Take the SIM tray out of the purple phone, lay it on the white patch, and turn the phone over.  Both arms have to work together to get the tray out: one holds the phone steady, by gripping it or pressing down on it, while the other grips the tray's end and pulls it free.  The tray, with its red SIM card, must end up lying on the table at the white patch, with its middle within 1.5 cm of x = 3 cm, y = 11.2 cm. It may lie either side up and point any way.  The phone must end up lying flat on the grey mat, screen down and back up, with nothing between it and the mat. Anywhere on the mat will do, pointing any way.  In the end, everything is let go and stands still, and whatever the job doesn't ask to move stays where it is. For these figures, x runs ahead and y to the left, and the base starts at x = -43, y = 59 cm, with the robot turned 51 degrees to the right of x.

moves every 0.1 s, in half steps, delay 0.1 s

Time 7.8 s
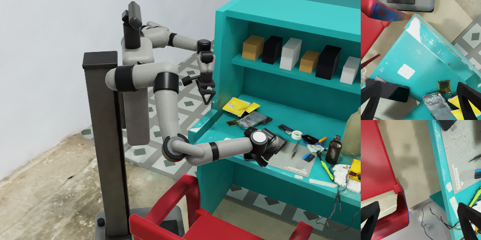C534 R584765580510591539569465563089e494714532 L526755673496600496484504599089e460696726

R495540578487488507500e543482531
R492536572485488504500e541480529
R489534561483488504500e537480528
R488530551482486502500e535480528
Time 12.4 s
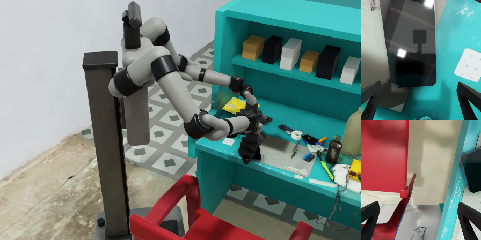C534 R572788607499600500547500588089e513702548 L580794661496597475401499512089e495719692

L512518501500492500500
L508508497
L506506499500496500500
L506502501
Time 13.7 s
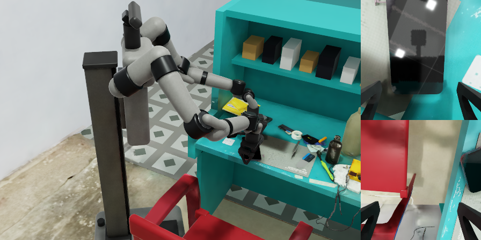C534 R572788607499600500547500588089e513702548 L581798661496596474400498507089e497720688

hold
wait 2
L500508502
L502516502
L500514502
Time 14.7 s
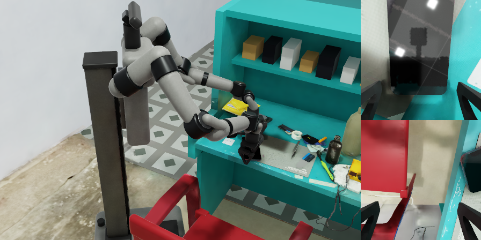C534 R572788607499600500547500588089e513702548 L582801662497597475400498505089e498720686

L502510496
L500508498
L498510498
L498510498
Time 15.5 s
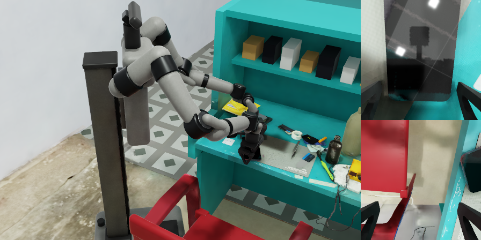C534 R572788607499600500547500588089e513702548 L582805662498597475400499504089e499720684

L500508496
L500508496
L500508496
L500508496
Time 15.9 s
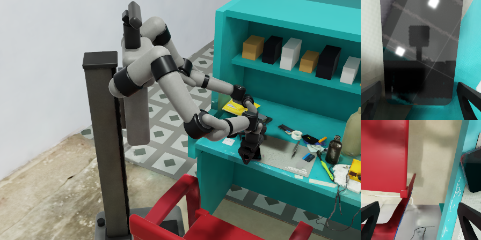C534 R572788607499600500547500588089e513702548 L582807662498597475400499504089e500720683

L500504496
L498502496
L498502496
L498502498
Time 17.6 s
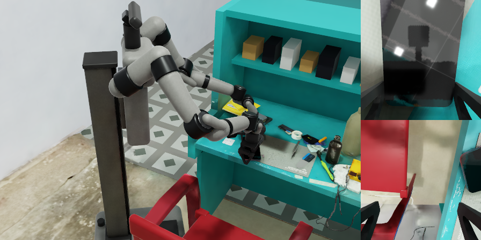C534 R572788607499600500547500588089e513702548 L582807662498597475400499505079e501720682

L498502500500500500460
hold
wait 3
R505502505500502500460 L502494498
R513504512500504500460 L502488498500504500490
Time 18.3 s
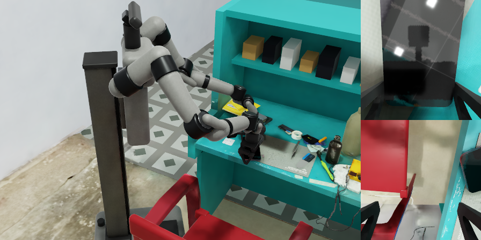C534 R572789607499600500548500588081e513703549 L582807662498597474400499505079e501720682

R518506518500504500463 L504486498500508500490
R522504523500504500483 L506484499500510500490
R518504518500504500500 L506486499500510500490
R514506518500504502500 L504492496500514502490
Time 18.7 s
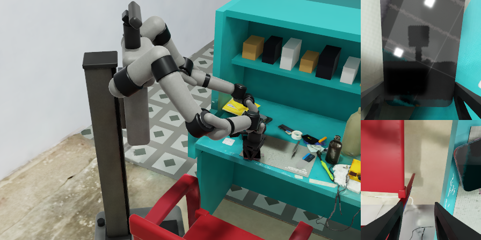C534 R575790610500600500550500587035e515704553 L583805662498597475400500509079e501719682

R516508518 L505494495500518502490
R514506516500504502500 L509490493500514500490
R510508521 L515488490498516500490
R512510520 L517490490498522500490
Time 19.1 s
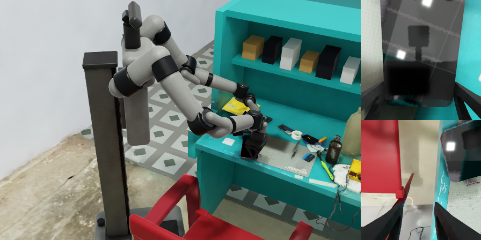C534 R579791614499600501553500585035e517706558 L583805663494597476402499520079e505715679

R510508517500502500500 L512490481498520500490
R510514519e506528517 L516496480498526498490e515528461
R512514520 L512502485498528502490e515534459
R512514518 L509508479500526502490
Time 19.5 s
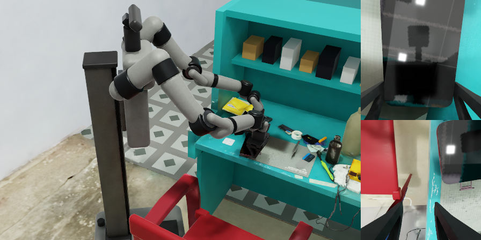C534 R581793617499600501553500585035e518709560 L587803663491597477406500534079e511715673

R510518517 L513508477498524500490
R508518517 L519502492498520500490
R510514521 L516502500500518500490
R508510521 L512506499502516500490
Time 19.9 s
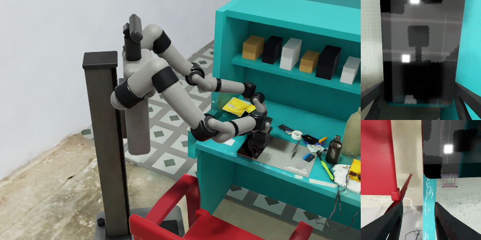C534 R583796619499600500554501584035e519716561 L588803660487597477412500548079e513721671

R508510517 L511504495500510500490
R507510513 L506504497
R505508511
R507508509e508496517
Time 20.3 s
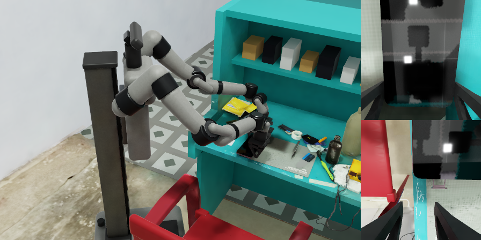C534 R584797623499600501554500584035e520721562 L589804660486597479415499552079e514725670

R507506509e508492519 L500498496
R507500511 L498498496
R502500514 L500498496
R503504510
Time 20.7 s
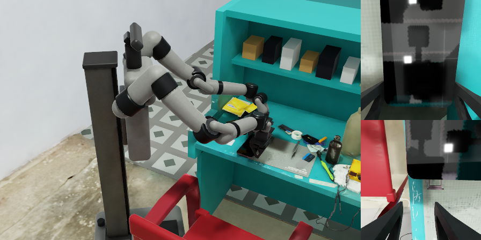C534 R585798624499600500554501584035e521720565 L590804660486597479415500553079e514725670

R503506508
R503508508
R503508510
R503508510
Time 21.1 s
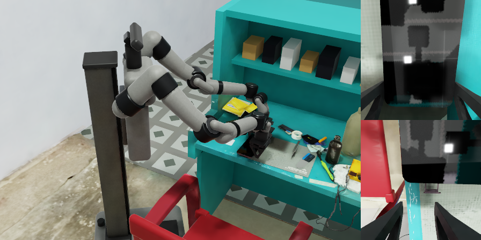C534 R586799625499600499554501584035e522721567 L590804660486597478415500553079e514725670

R503506510
R503506510
R503506510e504496517
R503506510e504494515
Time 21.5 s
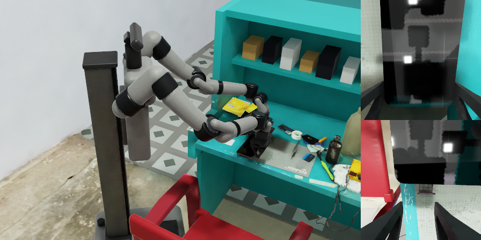C534 R587800626499600500554501584035e522721569 L590804660486597478415500553079e514725670

R501502506
R501498506
R499500506
R500500504
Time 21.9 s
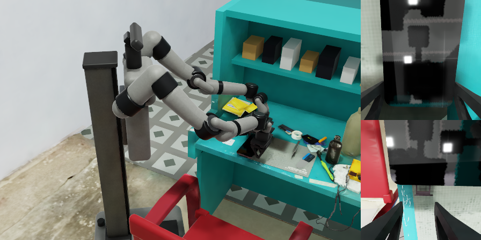C534 R587801627499600500554501584035e523720570 L590804660486597478415500553079e514725670

hold
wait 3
R497506506
R497512508500502502500
R495516507
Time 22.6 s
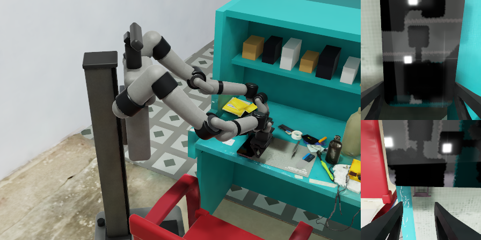C534 R587801627499600500554500584035e523720571 L590804660486597478415500553079e514725670

R495516507
R498512504498502500500
R494512503
R490514503
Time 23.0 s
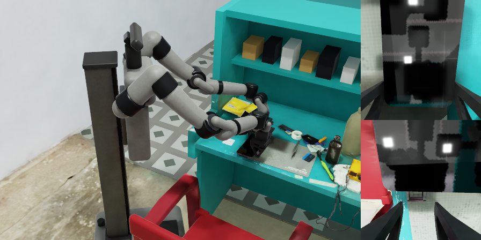C534 R587802629499600500555501584035e523720572 L590804660486597478415500553079e514725670

R488514503
R490512501
R496506502
R496504502
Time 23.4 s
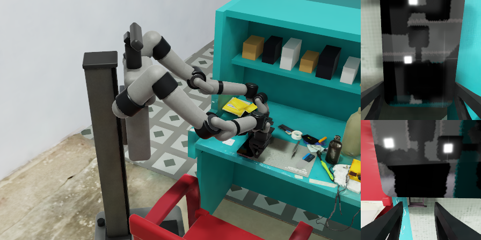C534 R586803629499600499555501583035e523721572 L590804660486597478415500553079e514725670

R498504502
R498504502
R496506500
R496506500
R496506502
R496506502
R496506500
R496506500
R498504502
R498504502
R498504500
R498506498
R494510497500502500495
R492512497500502500495
R492510497500500500495
R496508498500500500495
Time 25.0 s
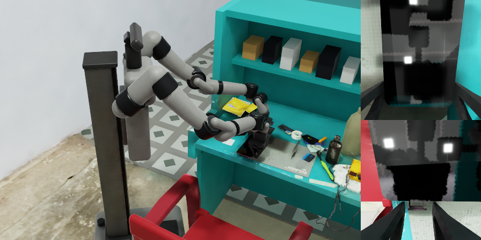C534 R585804629499600500556501583030e522722572 L590804660486597478415500553079e514725670

R498504500502500500495
R498504500502500500495
R498504500500500500495
R498504500500500500495
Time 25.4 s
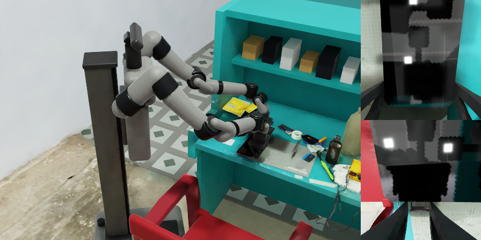C534 R585804629499600500556501583023e522722572 L590804660486597478415500553079e514725670

R496502502500500500495
R498502502500500500495
R498504502500500500495
R498504500500500502495
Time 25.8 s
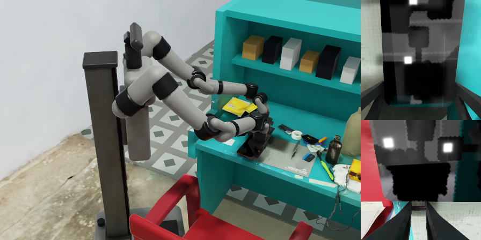C534 R585804629500600500556500583015e522722571 L590804660486597478415500553079e514725670

R498504500500500502495
R498506498500500500495
R496506498500500502495
R498504498500502500508
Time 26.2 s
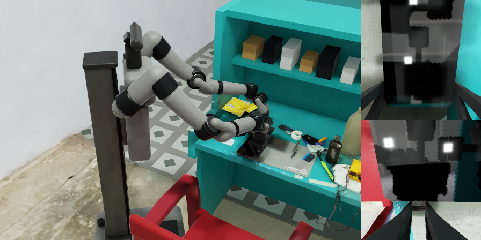C534 R585804629500600500556500583014e522722571 L590804660486597478415500553079e514725670

R501504494
R505504493
R513504489
R520502486
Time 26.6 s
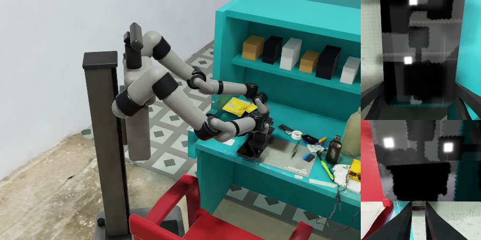C534 R585804629499600500556500583014e522722572 L590804660486597478415500553079e514725670

R527502479
R529502477
R527500477 L498504502
R527496477 L496506504
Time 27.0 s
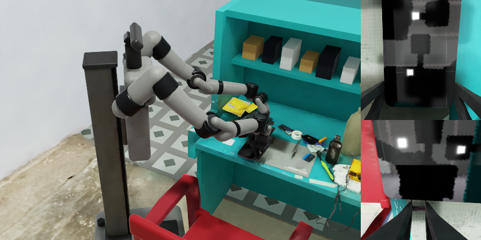C534 R587806628497600501554501584014e523722574 L590803659487597478415501553079e515725670

R529494477 L495506505
R531494475 L495506505
R531492475 L493506507
R531490477 L493508507
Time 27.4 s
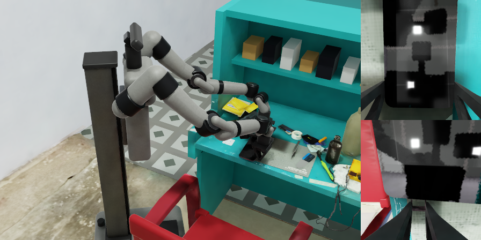C534 R589806627497600501554501584015e523721576 L591802658488596477415502553078e515724670

R529490475496504496500 L491508509
R516492488 L491508509
R507496495 L493508509
R504496500 L499506510
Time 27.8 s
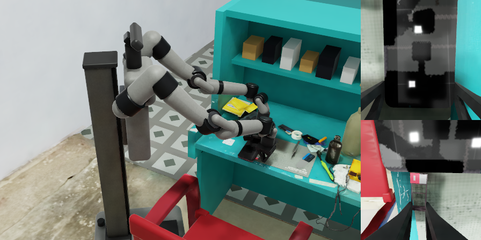C534 R592806623499600499556501583015e524720577 L590803658486596477415500553078e515724670

R504496500 L503502506
R504496500 L504502504
R504496498 L502502504
R504498498 L502502504
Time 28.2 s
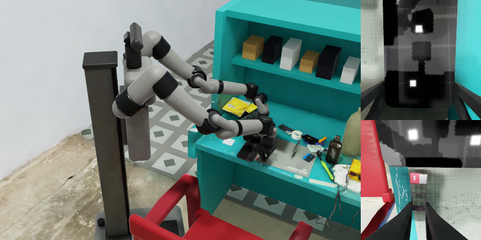C534 R593805623499600500556501583015e524720577 L589803659485596477415500553078e515724671

L504502504e498510498
L503500506e496516498
L503502510e497512494
L501506512e499510490
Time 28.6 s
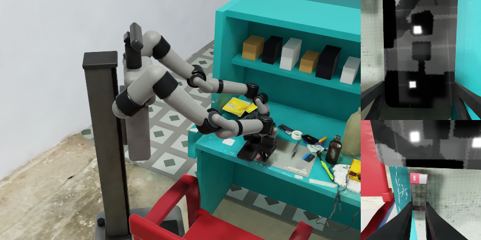C534 R593805623499600500556501583015e524720577 L590803658486596477416500555078e515723671

L503504506e499508488
L503502506e502506486
L501502506e501506488
L500504504e501506490
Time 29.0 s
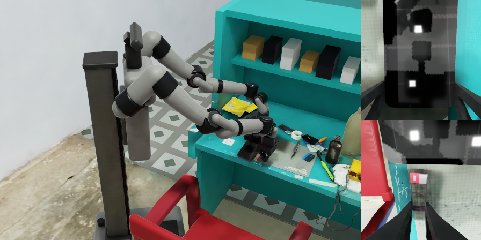C534 R593805623499600499556501583015e524720577 L590803659486596477415500553078e515724672

L500506504e499508490
L500504504e499508490
R489494493
R477488487
R460484483 L500504502
